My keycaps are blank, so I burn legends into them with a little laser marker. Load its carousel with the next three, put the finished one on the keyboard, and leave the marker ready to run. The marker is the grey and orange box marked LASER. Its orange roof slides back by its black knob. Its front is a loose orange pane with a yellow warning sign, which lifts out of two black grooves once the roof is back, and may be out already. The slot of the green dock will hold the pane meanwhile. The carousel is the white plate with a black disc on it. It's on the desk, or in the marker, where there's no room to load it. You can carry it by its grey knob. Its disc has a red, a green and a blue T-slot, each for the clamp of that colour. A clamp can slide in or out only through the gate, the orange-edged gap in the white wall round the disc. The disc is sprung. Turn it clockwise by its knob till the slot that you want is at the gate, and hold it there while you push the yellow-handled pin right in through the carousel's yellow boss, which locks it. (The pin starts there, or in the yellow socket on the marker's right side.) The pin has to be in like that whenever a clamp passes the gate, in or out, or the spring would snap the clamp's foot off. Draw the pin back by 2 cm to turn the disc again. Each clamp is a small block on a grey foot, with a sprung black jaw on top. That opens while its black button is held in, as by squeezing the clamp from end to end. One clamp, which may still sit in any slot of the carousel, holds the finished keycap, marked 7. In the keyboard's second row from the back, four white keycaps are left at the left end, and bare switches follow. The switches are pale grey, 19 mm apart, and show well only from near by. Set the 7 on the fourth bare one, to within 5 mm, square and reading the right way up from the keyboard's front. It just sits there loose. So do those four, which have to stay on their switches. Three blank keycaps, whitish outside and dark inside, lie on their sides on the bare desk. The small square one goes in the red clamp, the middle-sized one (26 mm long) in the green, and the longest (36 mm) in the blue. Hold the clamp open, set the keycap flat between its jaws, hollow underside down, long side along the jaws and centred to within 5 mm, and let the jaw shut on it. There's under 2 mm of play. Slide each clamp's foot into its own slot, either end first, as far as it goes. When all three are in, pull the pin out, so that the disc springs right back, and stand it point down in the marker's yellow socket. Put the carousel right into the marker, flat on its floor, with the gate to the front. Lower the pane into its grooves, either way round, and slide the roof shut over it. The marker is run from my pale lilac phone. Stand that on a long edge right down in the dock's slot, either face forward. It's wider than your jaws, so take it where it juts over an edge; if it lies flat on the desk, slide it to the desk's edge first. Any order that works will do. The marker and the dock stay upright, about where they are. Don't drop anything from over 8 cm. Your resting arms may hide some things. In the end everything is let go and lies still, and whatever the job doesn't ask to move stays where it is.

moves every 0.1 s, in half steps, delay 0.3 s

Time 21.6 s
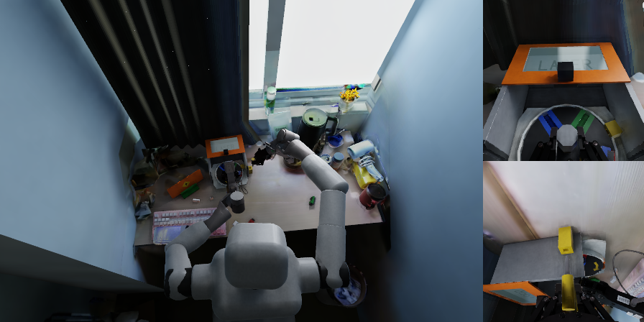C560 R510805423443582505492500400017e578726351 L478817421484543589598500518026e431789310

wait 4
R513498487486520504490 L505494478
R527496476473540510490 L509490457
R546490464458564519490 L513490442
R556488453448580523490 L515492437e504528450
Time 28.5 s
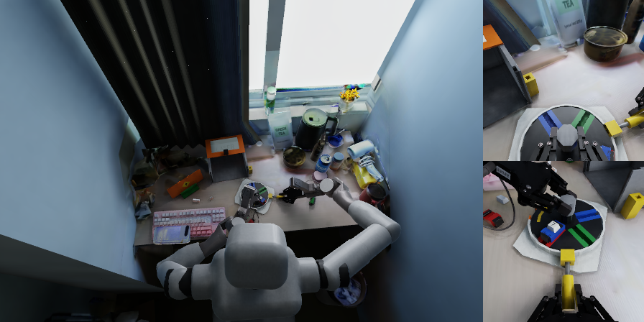C560 R544831385419559507509501600017e624747319 L513821390536543583592500460026e422793292

L502500499500520500490
L503500498500542500490
L496500500503556501490
L496500500503560501490
L494500501502562503490
L493500504502562503490
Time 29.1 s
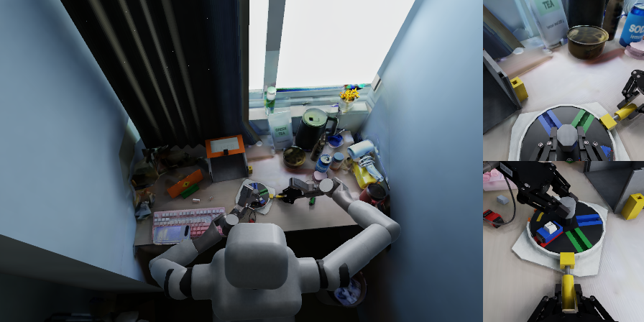C560 R544831385419559507509501600017e624747319 L515821389553543573581499442026e415789295

L493500504502562503490e493462549
L493500507504562502490e513472558
L494500509503560501490
L494500509504562502490
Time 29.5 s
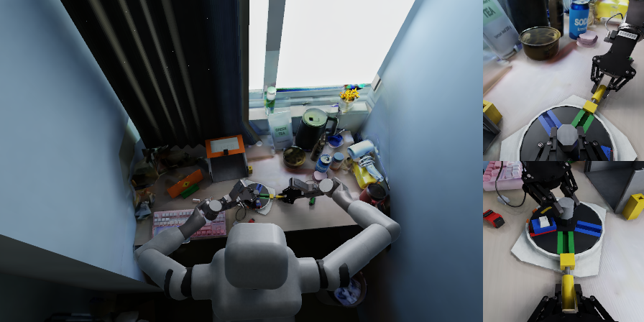C560 R543831385419559507509501600017e624747319 L516821387583543537541499409026e407777305

R504500502 L495502510504550502490
R504500502 L496502512502538503490
R504500502 L497502514502518503490
R504500502 L497500514
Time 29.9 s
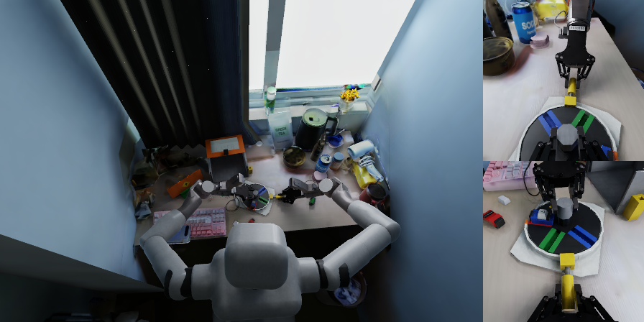C560 R543831385419559506508501600016e624747319 L515821386591542499499499400026e412772317

L495500508
L496502505
L496502505
L496502505
